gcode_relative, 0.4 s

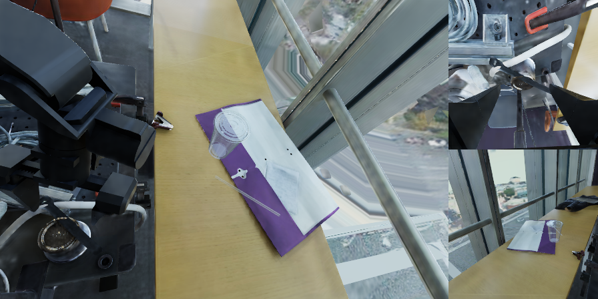R 242 -191 106, -13 -39 -91, 95 -32 0, 86. Camera 347 -320 518, 37 50 -79, 93 -16 33

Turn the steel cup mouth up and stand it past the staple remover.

G91 G1 X-11.8 Y-23.5 Z-46.7 A-0.1 B0.0 C-1.4 S86.0
